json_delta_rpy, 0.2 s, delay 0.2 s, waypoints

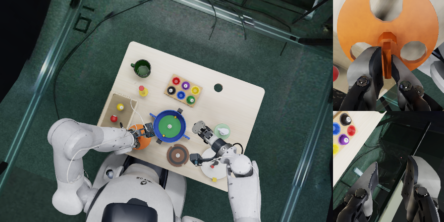R 405 -123 369, 36 79 -50, 21 45 87, 29. L 263 125 105, 11 -14 -98, -79 -61 0, 8. Camera 334 -13 1535, 8 3 -100, 34 -94 0

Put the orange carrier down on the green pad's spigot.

{"right": {"position": {"x": 0.3, "y": -0.5, "z": 0.8}, "rotation": {"roll": 0.0, "pitch": 0.1, "yaw": -0.7}, "grip": 0.24}, "left": {"position": {"x": 26.5, "y": -43.6, "z": 50.0}, "rotation": {"roll": -0.3, "pitch": -0.2, "yaw": -0.1}, "grip": 0.00}}
